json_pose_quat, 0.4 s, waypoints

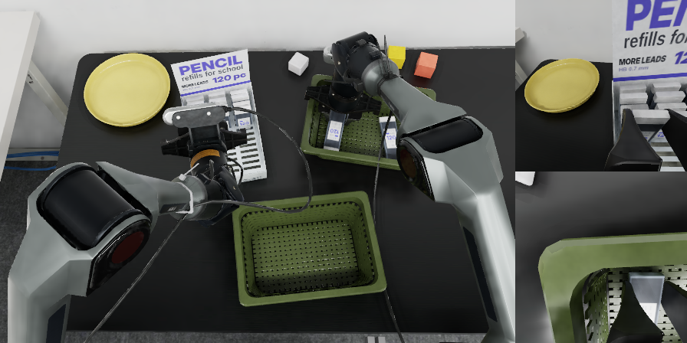R 497 -144 16, 9 1 -100, -28 -96 -3, 31. L 439 120 122, 88 18 -44, 15 -98 -9, 31. Camera -3 0 847, 42 2 -91, -2 -100 -4
{"right": {"position": [0.497, -0.144, 0.016], "rotation": [0.011, -0.989, 0.142, -0.045], "gripper": 0.031}, "left": {"position": [0.439, 0.120, 0.122], "rotation": [0.078, -0.847, -0.043, -0.524], "gripper": 0.031}}

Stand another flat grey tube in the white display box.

{"right": {"position": [0.497, -0.142, 0.068], "rotation": [0.019, -0.987, 0.149, -0.055], "gripper": 0.021}, "left": {"position": [0.439, 0.124, 0.109], "rotation": [0.046, -0.848, -0.064, -0.525], "gripper": 0.020}}
